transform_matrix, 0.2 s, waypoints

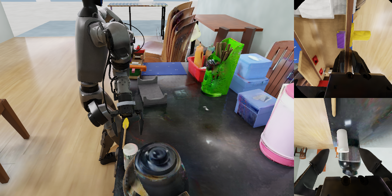R -2 -447 91, -15 -69 -71, 97 -23 2, 74. L 244 288 58, -2 2 -100, -90 43 3, 14. Camera -124 -886 519, 33 78 -54, 92 -39 0
right matrix: 0.173 0.974 -0.148 -0.002 0.691 -0.227 -0.687 -0.447 -0.702 0.017 -0.712 0.091; gripper: 0.074
left matrix: -0.433 -0.901 -0.018 0.244 -0.901 0.432 0.024 0.288 -0.014 0.027 -1.000 0.058; gripper: 0.014

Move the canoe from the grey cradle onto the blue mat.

right matrix: 0.169 0.974 -0.151 -0.002 0.691 -0.227 -0.686 -0.447 -0.703 0.011 -0.711 0.092
left matrix: -0.419 -0.908 0.019 0.248 -0.908 0.419 0.013 0.289 -0.020 -0.012 -1.000 0.056; gripper: 0.000
